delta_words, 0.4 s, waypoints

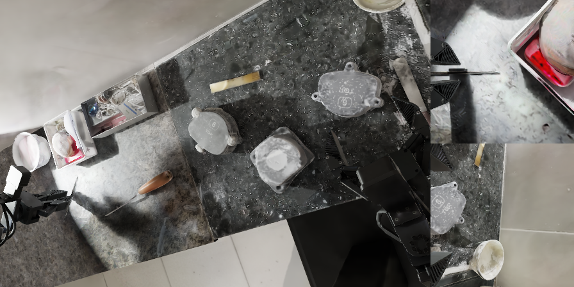R -85 686 3, -42 54 72, 87 2 49, 103. L -930 827 -255, 0 100 0, 91 0 -42, 21. Camera 851, -46 89 -8, 89 46 0

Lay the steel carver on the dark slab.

L down 13 near 1
